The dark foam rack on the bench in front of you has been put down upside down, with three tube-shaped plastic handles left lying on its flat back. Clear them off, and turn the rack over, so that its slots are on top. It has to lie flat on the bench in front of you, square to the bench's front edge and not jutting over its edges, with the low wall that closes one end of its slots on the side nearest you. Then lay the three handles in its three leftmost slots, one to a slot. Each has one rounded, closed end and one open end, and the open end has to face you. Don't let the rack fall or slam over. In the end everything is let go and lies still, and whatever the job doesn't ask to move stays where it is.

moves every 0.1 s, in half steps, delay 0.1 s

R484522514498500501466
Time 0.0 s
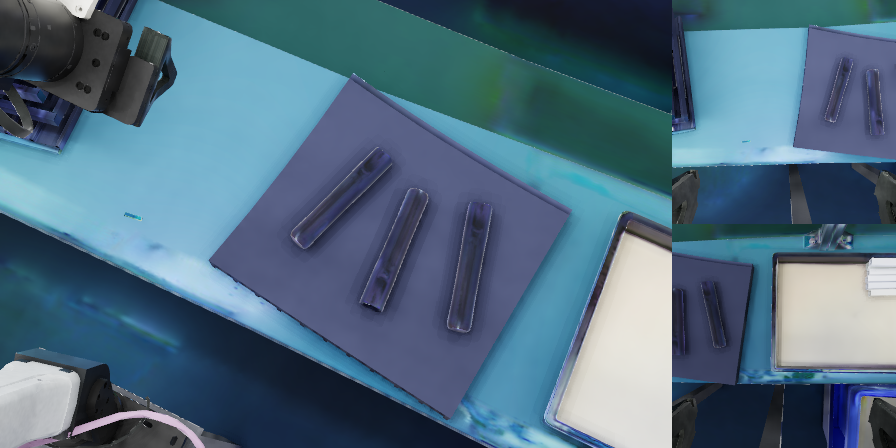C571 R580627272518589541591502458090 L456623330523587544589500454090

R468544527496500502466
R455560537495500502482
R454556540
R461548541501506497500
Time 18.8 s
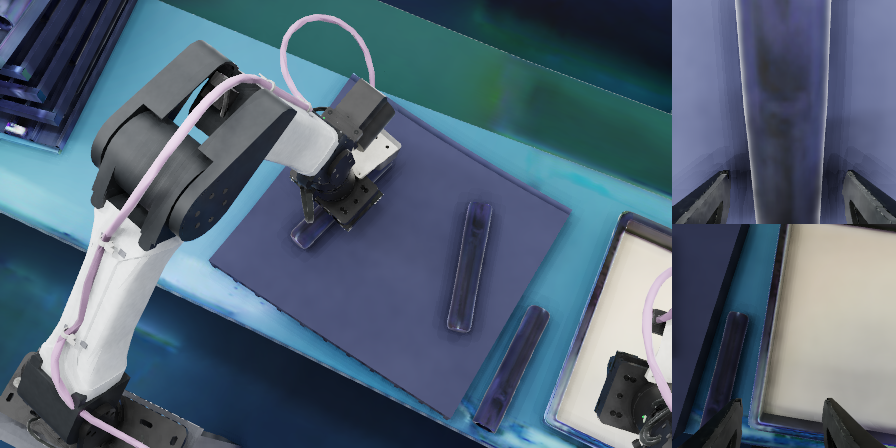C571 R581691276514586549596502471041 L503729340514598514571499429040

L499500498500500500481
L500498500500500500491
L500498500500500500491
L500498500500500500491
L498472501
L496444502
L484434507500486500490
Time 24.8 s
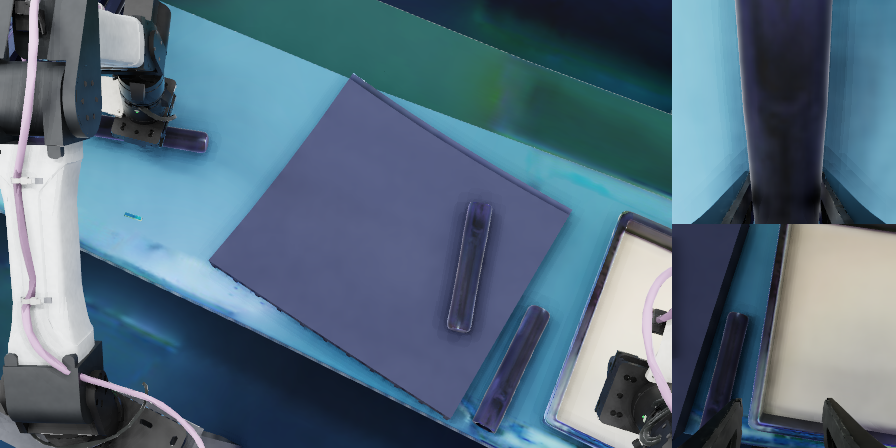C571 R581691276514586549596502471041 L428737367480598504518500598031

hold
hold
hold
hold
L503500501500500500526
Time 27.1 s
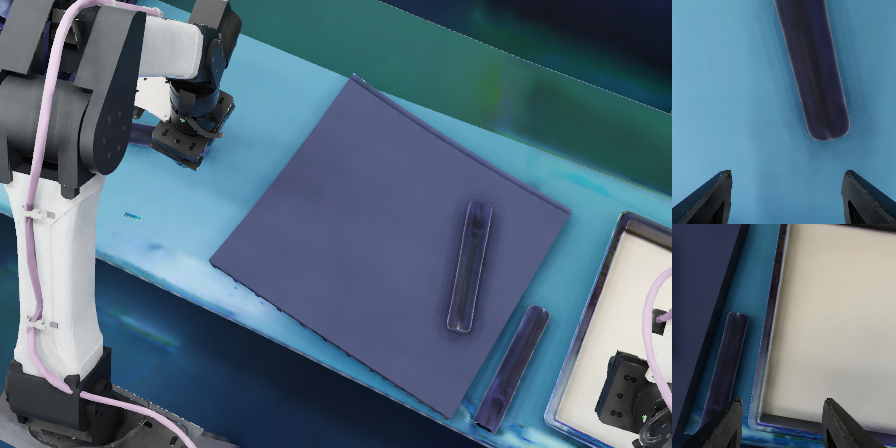C571 R581691276514586549596502471041 L451722356480598505546504589056

L579466480509534496500
L565468489509528496500
L566468486509530496500
L570468484508530494500
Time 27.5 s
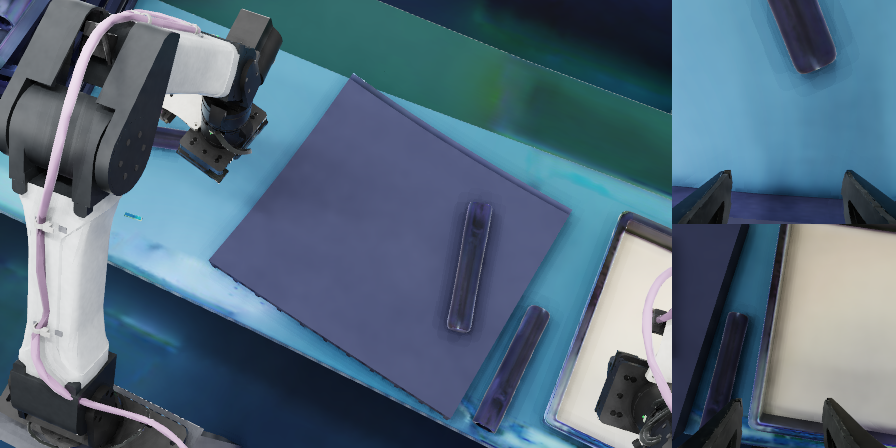C571 R581691276514586549596502471041 L462720351481598508558504581056

L579466476506534495500
L565468484506528495500
L569468482506530495500
L569470478506530495500
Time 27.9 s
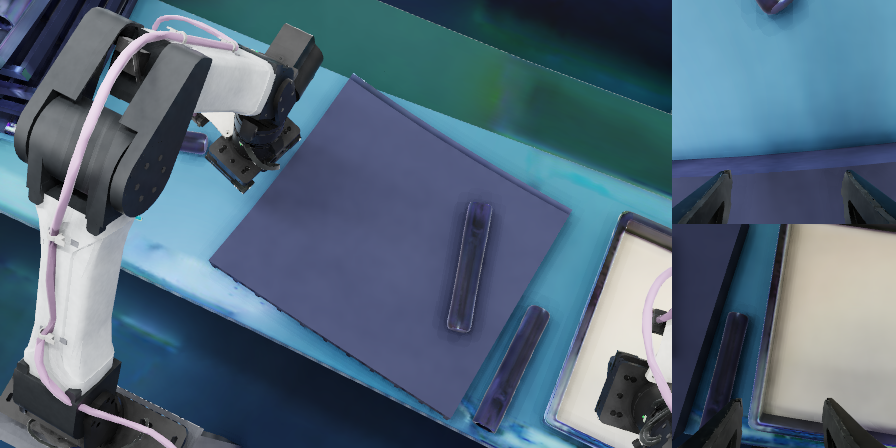C571 R581691276514586549596502471041 L472719347483598512569503572056

L579468471505534496500
L564470476505528496500
L566468475505530496500
L568466476504530494500
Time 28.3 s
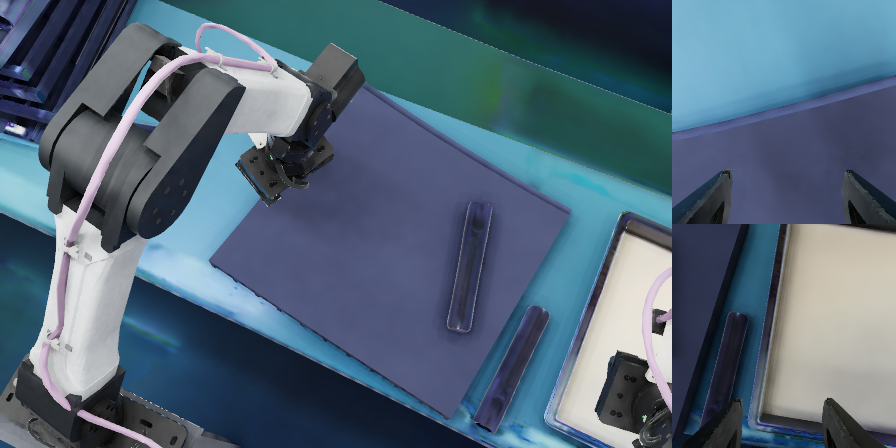C571 R581691276514586549596502471041 L483718342485598514579503561056

L580462473504534494500
L569462482506528493500
L576460484506530493500
L578462483506530493500
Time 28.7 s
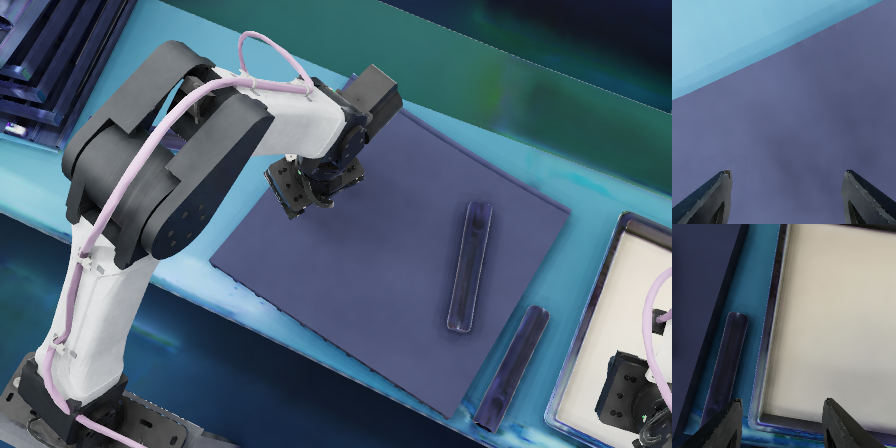C571 R581691276514586549596502471041 L494716337487598516588504548056

L588460476504534494500
L571466482504528494500
L568472476502530495500
L567478473499530498500
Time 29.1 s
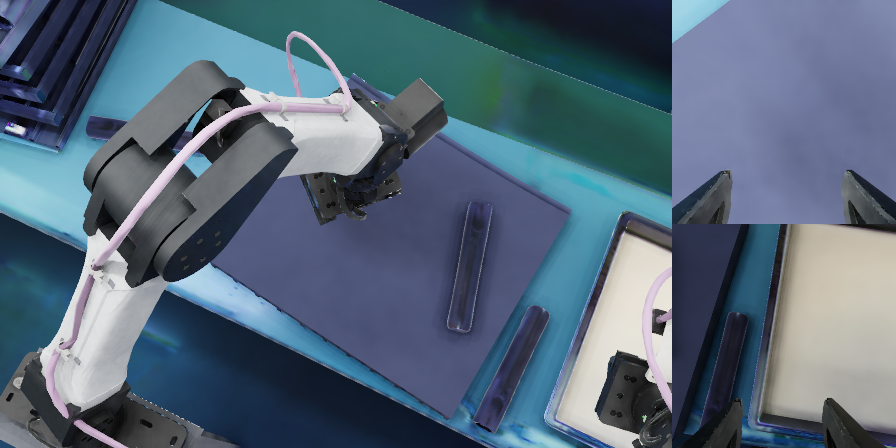C571 R581691276514586549596502471041 L504713334491598520593501536056

L578478468499534498500
L567484473498528496500
L563490465497530499500
L563494463496532502500
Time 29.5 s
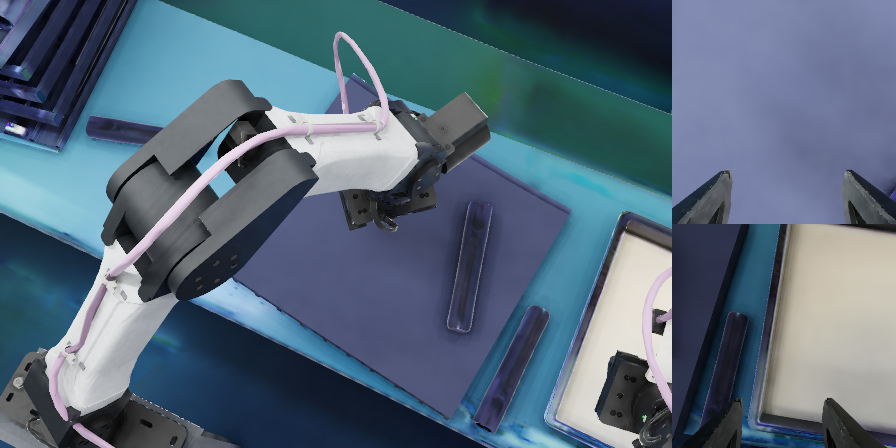C571 R581691276514586549596502471041 L515710330495598522597500523056

L577490461496536500500
L562490468497530499500
L565488464497532499500
L564490463496532500500
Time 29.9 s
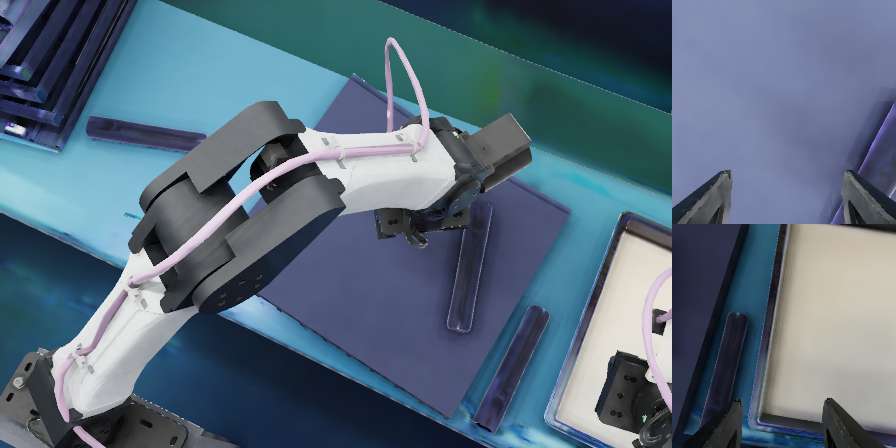C571 R581691276514586549596502471041 L526709326498597522600500509056

L575490462496534500500
L562490466496530500500
L553492466496528500500
L542494471496524500500
